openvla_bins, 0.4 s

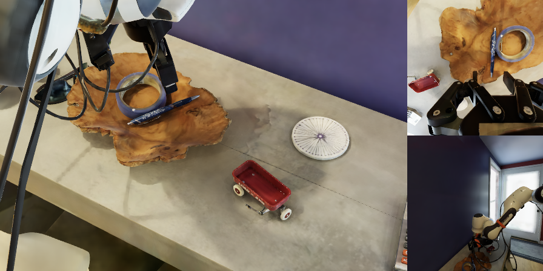R -65 -101 1077, 17 61 77, -32 -71 63, 56. Camera 862, 0 -67 -74

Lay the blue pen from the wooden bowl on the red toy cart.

128 128 127 128 128 128 161
